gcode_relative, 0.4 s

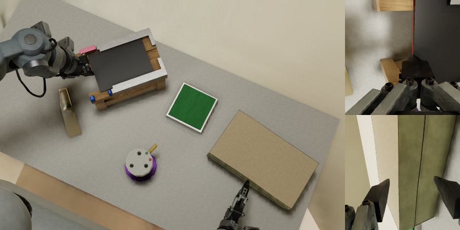R 319 -324 97, 91 -1 -42, -42 1 -91, 59. L 438 215 144, 24 -24 -94, 66 -67 34, 0. Camera 140 -180 1380, 22 10 -97, 41 -91 0

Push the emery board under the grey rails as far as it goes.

T1 G91 G1 X0.0 Y0.0 Z0.0 A0.0 B0.0 C0.0 S59.8
T2 G91 G1 X2.0 Y-2.4 Z0.0 A-0.2 B0.0 C0.0 S0.0
